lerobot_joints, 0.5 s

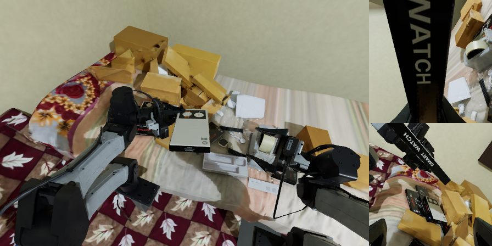R joints 9 68 14 68 -78 -16, 195 -85 334, 6 100 5, 86 -8 50, 80. L joints 12 39 16 18 72 74, 217 160 338, 49 -87 -3, -32 -15 -94, 19. Camera -140 9 755, 60 23 -77, 37 -93 1
{"right_j1.pos": 8.5, "right_j2.pos": 68.2, "right_j3.pos": 14.4, "right_j4.pos": 68.2, "right_j5.pos": -77.8, "right_j6.pos": -16.2, "right_grip.pos": 82, "left_j1.pos": 11.6, "left_j2.pos": 38.8, "left_j3.pos": 16.0, "left_j4.pos": 17.7, "left_j5.pos": 71.7, "left_j6.pos": 74.5, "left_grip.pos": 20}

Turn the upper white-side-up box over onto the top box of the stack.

{"right_j1.pos": 14.9, "right_j2.pos": 68.2, "right_j3.pos": 16.9, "right_j4.pos": 75.6, "right_j5.pos": -77.3, "right_j6.pos": -21.7, "right_grip.pos": 82, "left_j1.pos": 1.4, "left_j2.pos": 35.3, "left_j3.pos": 17.4, "left_j4.pos": 18.7, "left_j5.pos": 76.7, "left_j6.pos": 64.1, "left_grip.pos": 0}
